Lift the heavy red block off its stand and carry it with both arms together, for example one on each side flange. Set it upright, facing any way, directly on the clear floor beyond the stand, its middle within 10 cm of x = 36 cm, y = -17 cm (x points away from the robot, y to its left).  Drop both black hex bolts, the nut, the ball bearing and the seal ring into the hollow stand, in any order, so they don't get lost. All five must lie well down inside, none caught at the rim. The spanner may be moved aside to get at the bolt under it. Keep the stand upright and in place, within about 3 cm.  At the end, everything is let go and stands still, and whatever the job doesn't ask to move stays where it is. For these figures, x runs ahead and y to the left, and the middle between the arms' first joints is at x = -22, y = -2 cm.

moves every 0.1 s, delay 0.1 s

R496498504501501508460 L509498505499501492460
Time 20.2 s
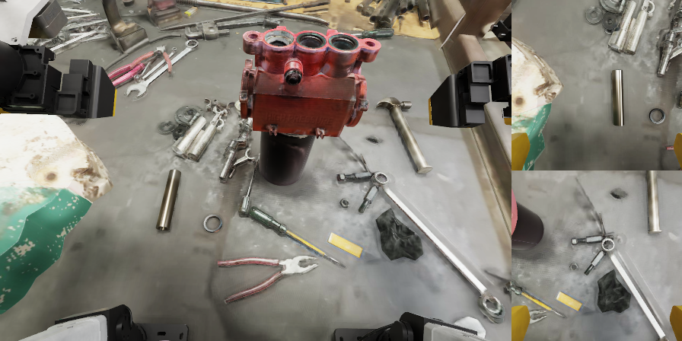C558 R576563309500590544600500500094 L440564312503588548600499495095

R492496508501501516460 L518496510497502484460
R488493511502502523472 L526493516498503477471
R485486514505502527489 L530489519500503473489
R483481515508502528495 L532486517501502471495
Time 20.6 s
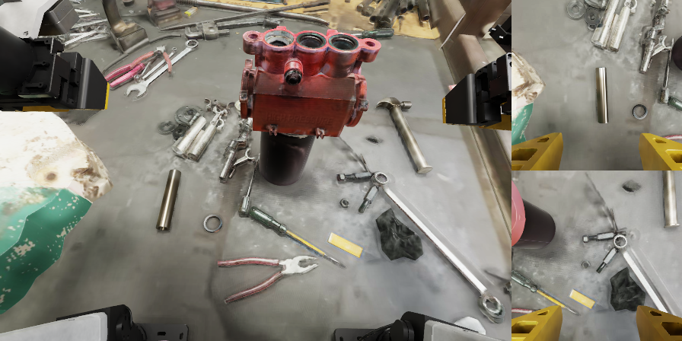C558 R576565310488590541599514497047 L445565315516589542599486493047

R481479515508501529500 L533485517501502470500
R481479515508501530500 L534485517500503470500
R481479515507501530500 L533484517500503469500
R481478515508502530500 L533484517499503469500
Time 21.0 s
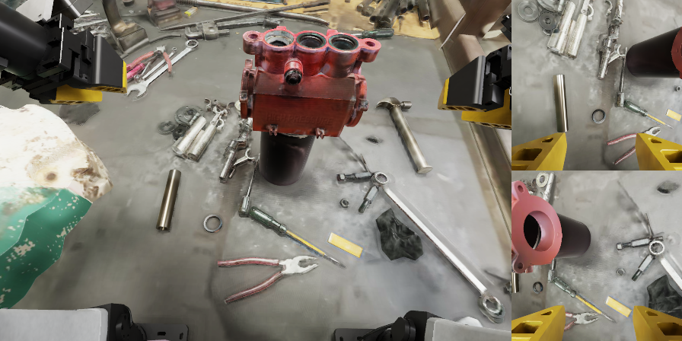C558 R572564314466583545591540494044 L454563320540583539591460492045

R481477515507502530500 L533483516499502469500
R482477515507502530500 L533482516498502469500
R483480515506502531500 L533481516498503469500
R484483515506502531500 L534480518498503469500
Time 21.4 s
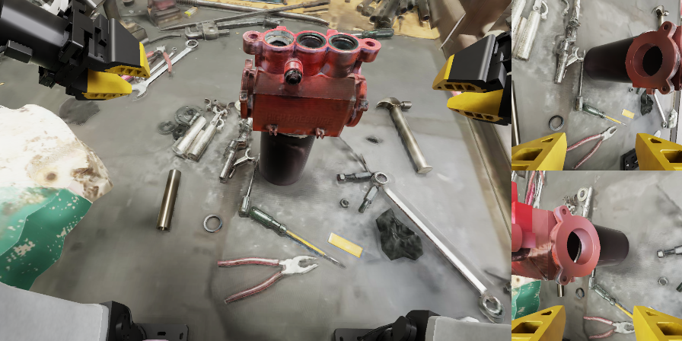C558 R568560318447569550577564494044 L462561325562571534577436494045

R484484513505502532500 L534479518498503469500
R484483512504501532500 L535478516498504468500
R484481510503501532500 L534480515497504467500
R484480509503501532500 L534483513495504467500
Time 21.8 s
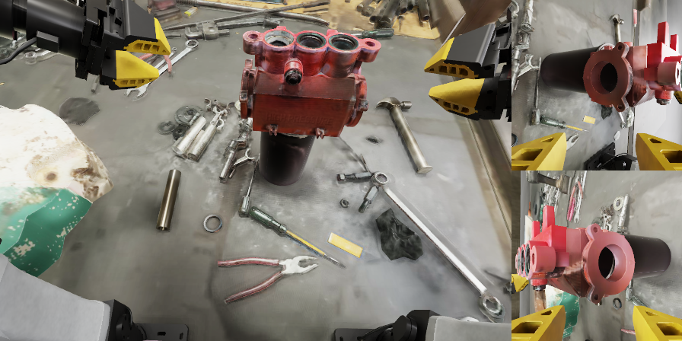C558 R564559324432549555557582496044 L470557331579552533557418493045

R484479506502501533500 L534486511491505467500
R483477501501501532500 L531487508489505468500
R481475496499500529500 L527488505488505471500
R482477492495498527500 L523490499486505474500
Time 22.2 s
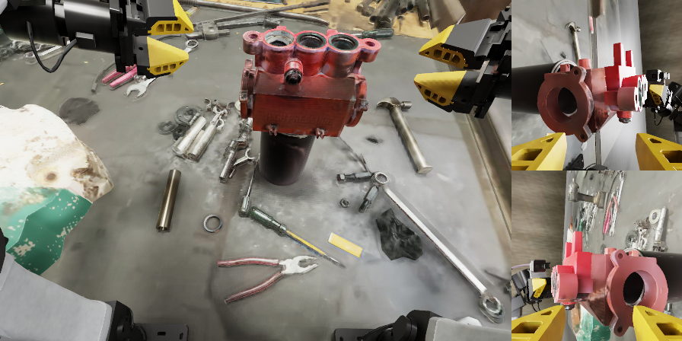C558 R562557331425523562532595503044 L480555340592526531531405489045

R484483490492497521500 L517487490487504481500
R485488490492496519500 L514484485486504484500
R487488493496497515500 L513483487490505486500
R487488492495497514500 L513486489491505487500
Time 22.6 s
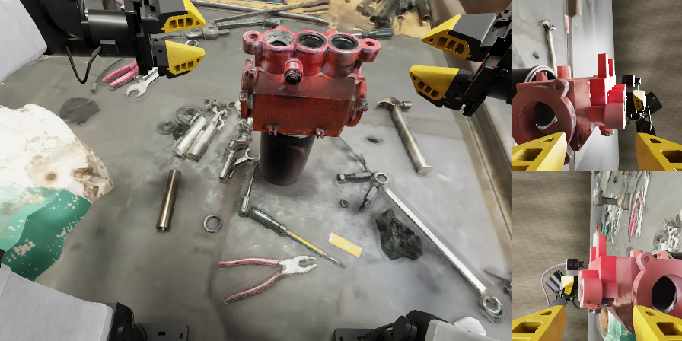C558 R560554331423512562518598503044 L483554342595514529517402492045

R487489492494497514500 L512491489488505487500
R489490493495497513500 L512494489486505488500
R489492494494497513500 L511495489484505489500
R490493494493497511500 L509496489484504491500
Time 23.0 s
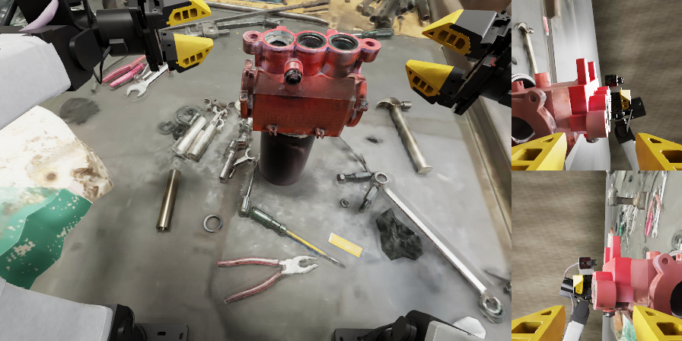C558 R559553332422503562508600505044 L486551343596503527506401488045

R491494493494497508500 L506498490485504494500
R493494494496498504500 L504500491487503497500
R494493494 L504499492493503498500
R494493494 L504498492497503499500
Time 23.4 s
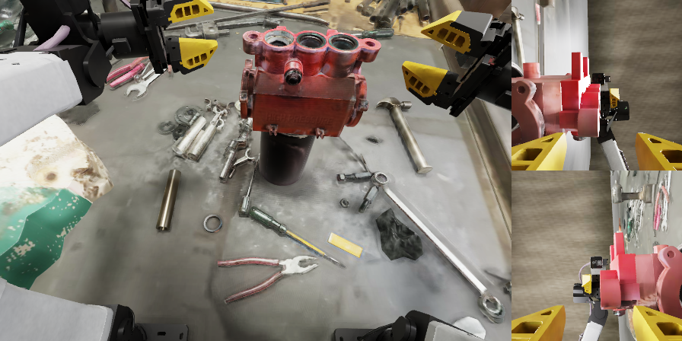C558 R558553332421501562499600498044 L487551342597501526501400500045

R494491494503498499500 L503498493
R494491494503498499500 L503499493
R494491494503498499500 L503499493
R494491494503498499500 L503499493
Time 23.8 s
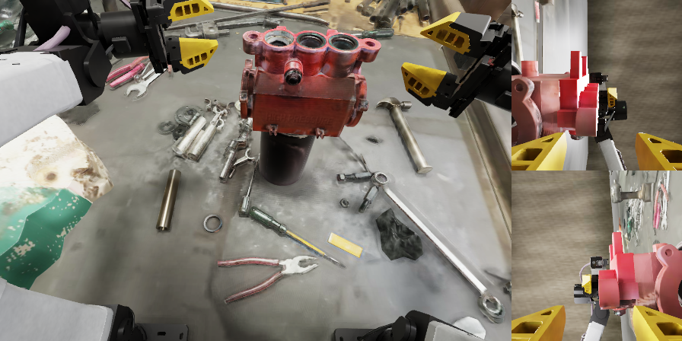C558 R558553332421501562498600496044 L488551342597500525500400501045

R494491494504498498500 L503499493
R494491494504498498500 L503499493
R494491494504498498500 L502499494
R494491494504498498500 L502499495
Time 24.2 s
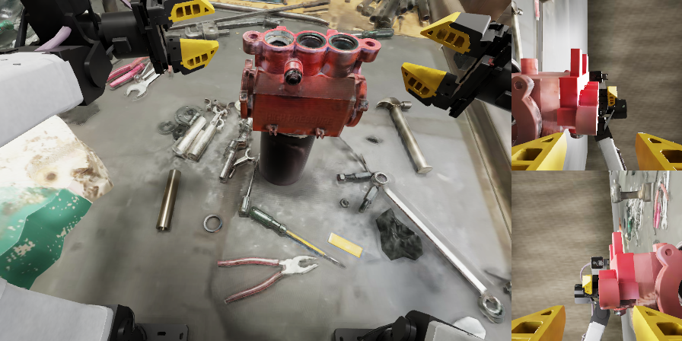C558 R558553332421501562498600496044 L488551342597500524500400502045

R494491494504498498500 L501498496
R494491494504498498500 L501497497
R494491494504498498500 L500497497
R494491494504498498500 L500497497
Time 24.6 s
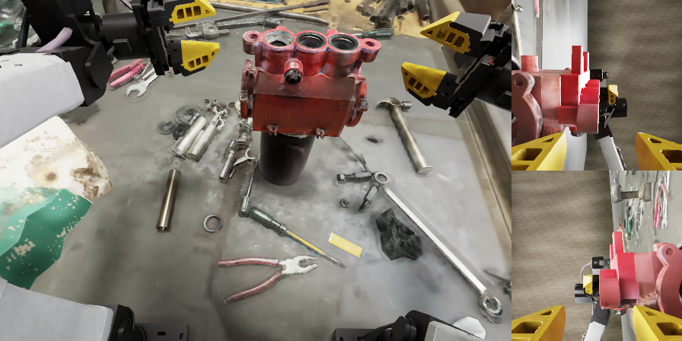C558 R558553332421501562498600496044 L488551341597500523500400503045

R496493496503498499500 L501497497
R498496498 L500497497
R499497499 L500497497
L500497497
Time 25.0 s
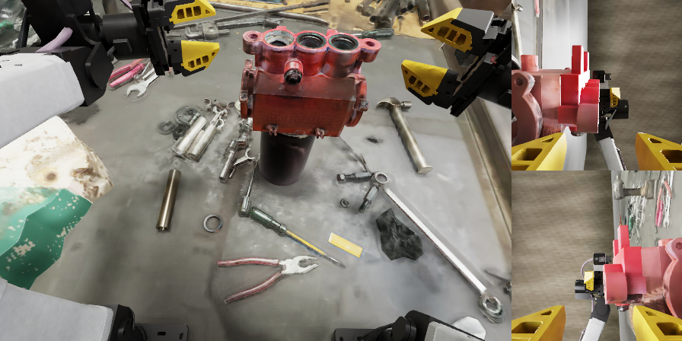C558 R557552330420500560499600499044 L488551341597500523500400503045

L500497497
L500497497
L500497498
L500498499
hold
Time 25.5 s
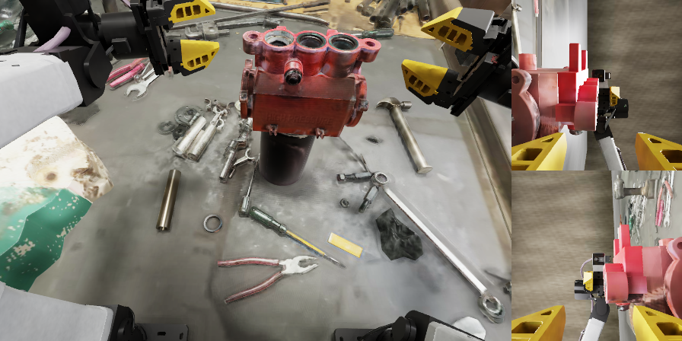C558 R557551330420500560499600499044 L488551340597500523500400502045

hold
hold
R494500503500501500534 L507500499500500500533
R487500507500501500534 L515500499500501500533
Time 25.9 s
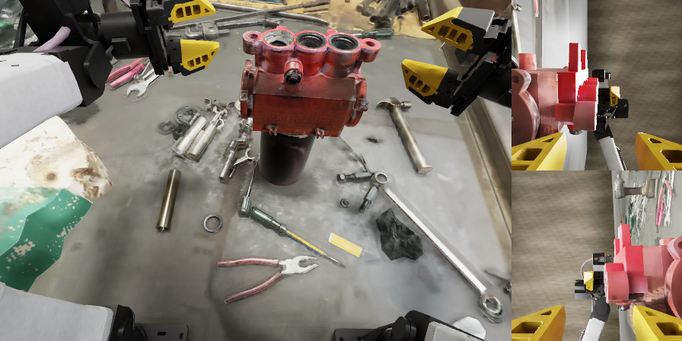C558 R556551330420500560499600499053 L488551340597500523500400502053

R484500509500502499515 L520500499500500500515
R487500511500504499500 L518500501
R494500510501505499500 L511500503
R496499510501506499500 L508499504500497500500
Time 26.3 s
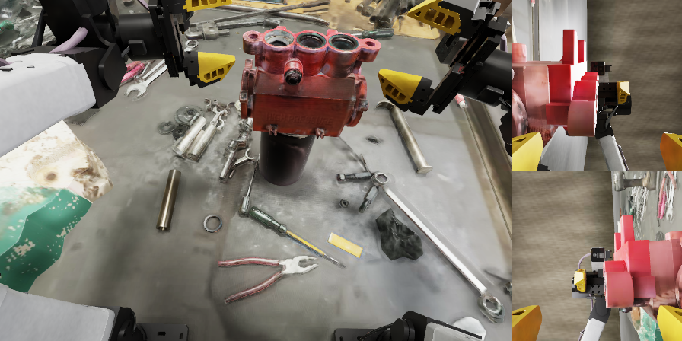C558 R550552331418500557499600498077 L495551338598500519500400502077

R497499510501505499500 L508500505
R496499509501505499500 L508500504
R497499508501505499500 L508500505
R497499509501505499500 L507500505501497500500
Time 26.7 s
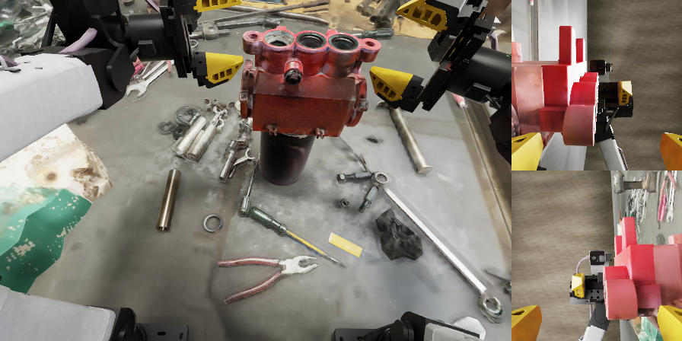C558 R547552333419501559499600498077 L498551338598500519500400502077

R497499508501505499496 L507499505501497500500
R498499508501505499500 L507499505500497500500
R500499507501505499500 L504500505500497500500
R502499506501504499500 L502499505501497500500
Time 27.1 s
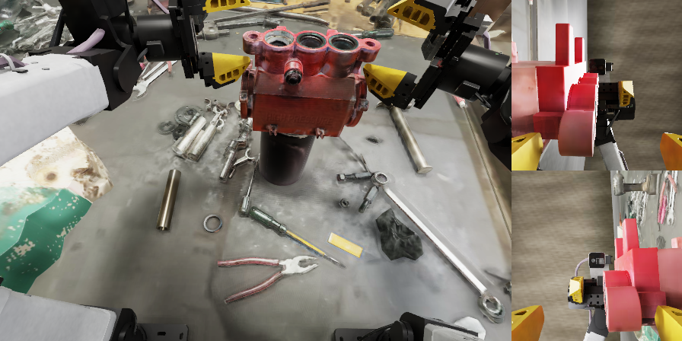C558 R545552334420501560499600498074 L500551338598501518500400502077

R502499505501503499500 L500499505501497500500
R502499504501503499500 L500499505
R502499504501503499500 L500499505
R502499504501503499500 L500499505
R502499504 L500499504
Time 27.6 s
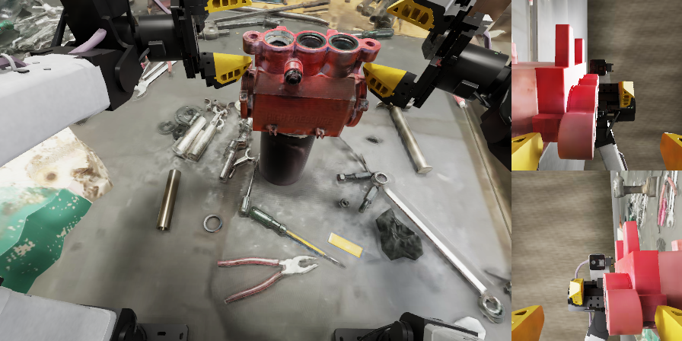C558 R545552334421501561499600498074 L501551338598501519500400502077

R502499504 L500499504
R502499503 L500499504
R502499502 L500500503
L500499503
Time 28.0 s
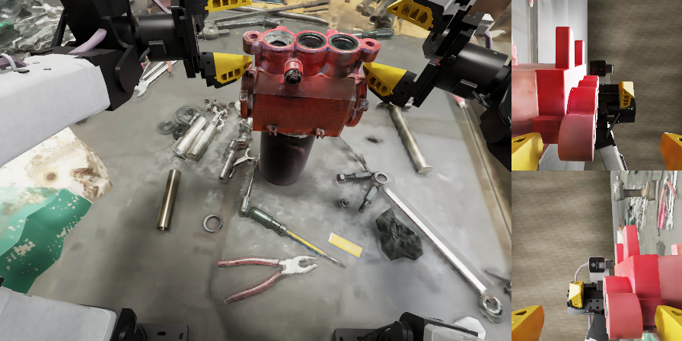C558 R545552335422501562500600498074 L501551338598501520500400502077

L500499503
L500499503
L500499503
L500499503
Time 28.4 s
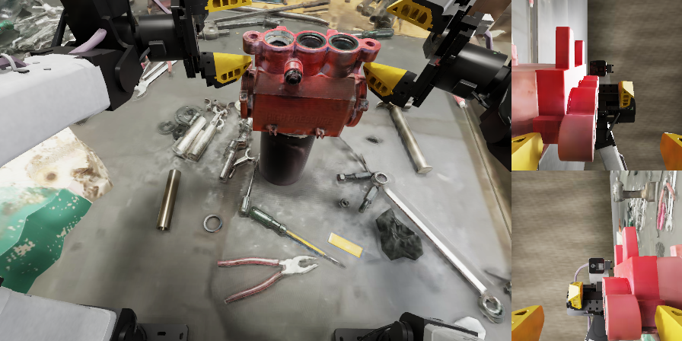C558 R545552335422501563500600498074 L501551338598501520500400502077

L500500503
L500499502
hold
hold
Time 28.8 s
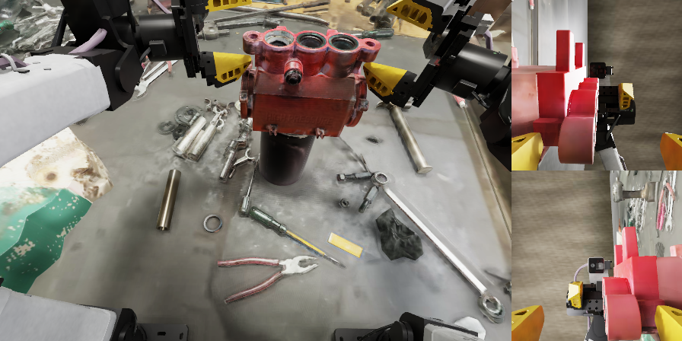C558 R545552335422501563500600499074 L501551339598501521500400502077

hold
hold
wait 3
R500500500500500500460 L500500501500500500460
R500500500500500500460 L500499501500500500460
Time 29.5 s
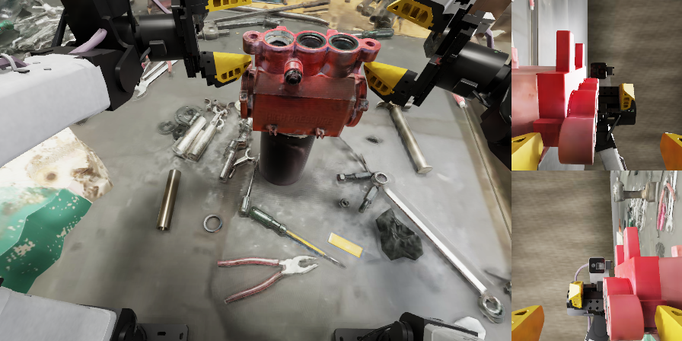C558 R545552335422502563500600498063 L501551339598501521500400502066

R500496500502500500460 L500499501501500500460
R499488498506500499464 L499491499503500499462
R499483497507500499475 L499487498505500499473
R499483496507499499476 L499485497505500499476
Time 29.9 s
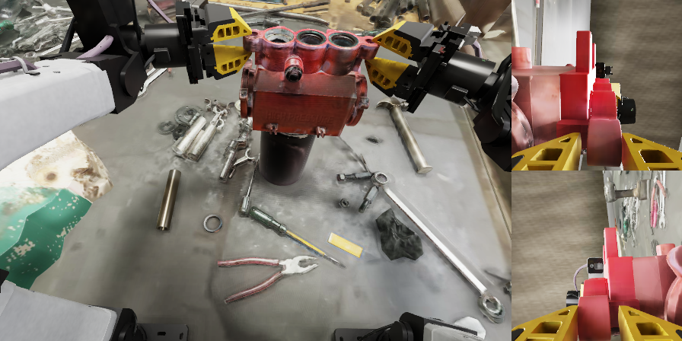C558 R545556336422504562499600492025 L501554340598502521501400506025

R500483496507500499476 L499485497504500499476
R499483496507500499490 L499485497505500499476
R498476495513500498490 L499477495510500499490
R498469492519500496490 L499468492516500499490
R499474493515500497490 L499473493514500499490
